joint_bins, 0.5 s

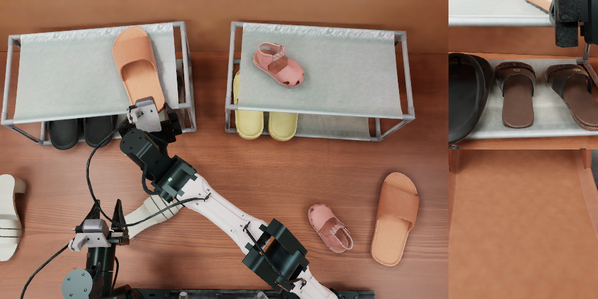R joints 52 132 113 -7 33 15, 467 198 208, 89 26 -38, 27 -96 -1, 92. L joints 18 5 9 -9 17 1, 237 275 214, 100 2 -9, 2 -100 1, 45. Camera 152 6 969, 28 0 -96, 1 -100 0

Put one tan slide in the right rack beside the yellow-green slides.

123 145 157 118 123 125 255 128 128 128 128 128 128 124
